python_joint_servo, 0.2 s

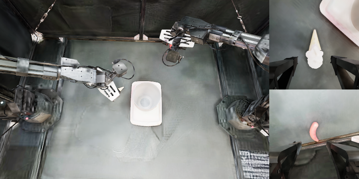R joints -39 14 5 -17 62 -106, 325 -156 106, 28 -6 -96, 28 96 2, 52. L joints 11 -1 35 14 42 -40, 93 132 70, 19 -21 -96, -76 -65 -1, 60. Camera -171 26 769, 36 0 -93, 3 -100 1
right.servo_j([-0.676, 0.248, 0.091, -0.292, 1.082, -1.845])
right.gripper.move(0.052)
left.servo_j([0.191, -0.021, 0.616, 0.239, 0.734, -0.691])
left.gripper.move(0.060)

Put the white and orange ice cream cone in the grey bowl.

right.servo_j([-0.758, 0.331, 0.093, -0.331, 0.971, -1.930])
left.gripper.move(0.061)
